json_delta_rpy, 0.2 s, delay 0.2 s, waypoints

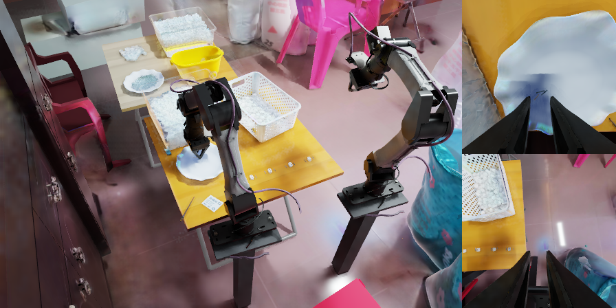R 274 -268 259, 48 2 -87, 3 -100 -1, 23. L 361 280 33, -1 0 -100, -99 -12 1, 29. Camera -559 448 991, 66 -21 -72, -31 -95 -1

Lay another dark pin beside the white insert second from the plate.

{"right": {"position": {"x": 0.0, "y": 0.5, "z": -0.5}, "rotation": {"roll": -0.2, "pitch": 0.1, "yaw": -0.1}}, "left": {"position": {"x": -2.5, "y": -3.2, "z": -12.1}, "rotation": {"roll": 0.0, "pitch": -0.1, "yaw": 2.3}}}
